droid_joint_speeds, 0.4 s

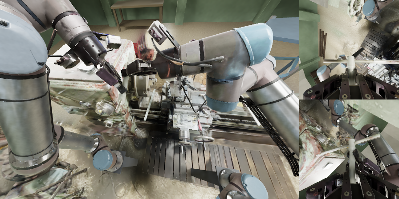R joints 131 -83 61 -132 -46 28, 267 203 949, 5 95 -31, -69 26 68, 19. L joints 52 -95 43 -43 -129 21, 230 220 910, -33 -55 -76, 77 31 -56, 18. Camera 31 77 1162, 54 14 -83, 14 -99 -7

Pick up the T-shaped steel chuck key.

[0.00, 0.00, 0.00, 0.01, 0.01, 0.00, 0.99, 0.00, 0.00, 0.00, 0.00, 0.00, 0.00, 0.45]
